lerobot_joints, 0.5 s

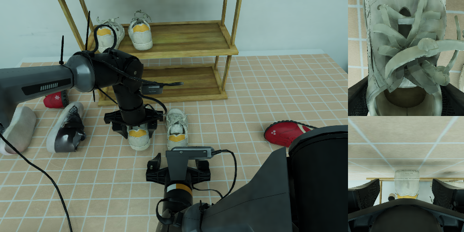R joints 73 118 -47 86 -60 -25, 283 -28 36, 89 -2 -46, 2 100 0, 91. L joints -32 115 -89 1 65 -35, 354 81 55, 7 2 -100, 4 -100 -2, 60. Camera 6 -25 496, 68 1 -73, -1 -100 -2
{"right_j1.pos": 72.9, "right_j2.pos": 117.8, "right_j3.pos": -46.5, "right_j4.pos": 86.3, "right_j5.pos": -59.8, "right_j6.pos": -25.5, "right_grip.pos": 91, "left_j1.pos": -31.9, "left_j2.pos": 115.2, "left_j3.pos": -89.0, "left_j4.pos": 1.5, "left_j5.pos": 64.8, "left_j6.pos": -35.3, "left_grip.pos": 60}

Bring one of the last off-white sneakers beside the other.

{"right_j1.pos": 72.9, "right_j2.pos": 117.8, "right_j3.pos": -46.5, "right_j4.pos": 86.3, "right_j5.pos": -59.8, "right_j6.pos": -25.5, "right_grip.pos": 91, "left_j1.pos": -31.9, "left_j2.pos": 117.5, "left_j3.pos": -86.0, "left_j4.pos": 1.6, "left_j5.pos": 58.7, "left_j6.pos": -36.7, "left_grip.pos": 25}
